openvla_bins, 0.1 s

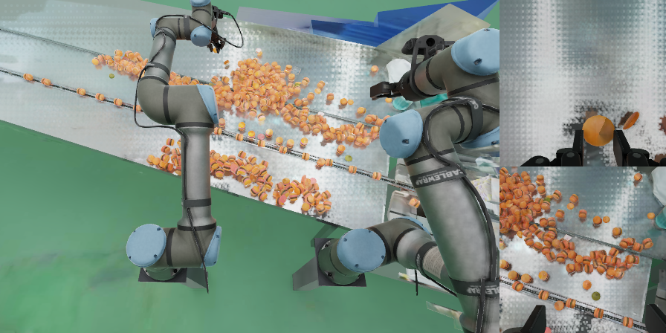R 388 -193 764, 1 -3 100, 100 1 -1, 88. L -166 -557 1316, 8 20 98, 96 24 -13, 30. Camera 999, 1 -47 -88

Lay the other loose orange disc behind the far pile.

128 128 128 128 128 128 255 128 136 138 127 128 128 0
